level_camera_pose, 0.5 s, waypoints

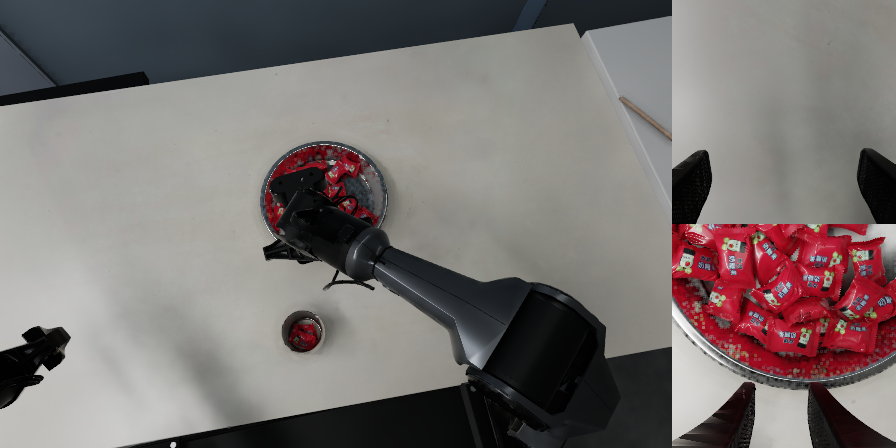R -28 668 186, 4 99 14, 96 -8 26, 30. L -418 600 12, -12 91 40, 81 -14 56, 84. Camera 760, -1 95 31, 100 1 0
R493667296504599514596492526030 L395650253488591540581486556084

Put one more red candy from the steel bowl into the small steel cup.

R500672331515595526592496462028
